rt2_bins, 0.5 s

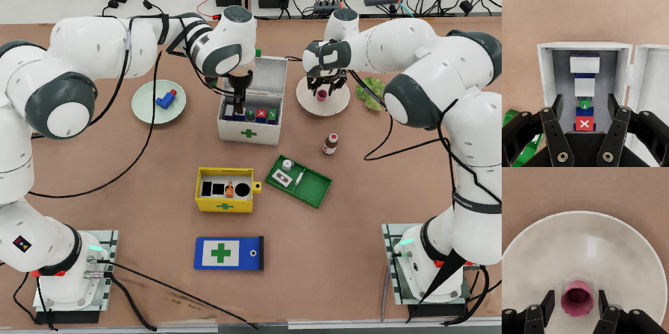R 577 -276 32, 0 1 -100, -1 -100 -1, 55. L 454 24 143, 0 0 -100, 99 -14 0, 64. Camera -231 7 1070, 44 -1 -90, -3 -100 0

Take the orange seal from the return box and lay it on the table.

0 110 131 180 128 128 128 98 128 128 128 128 128 128 70
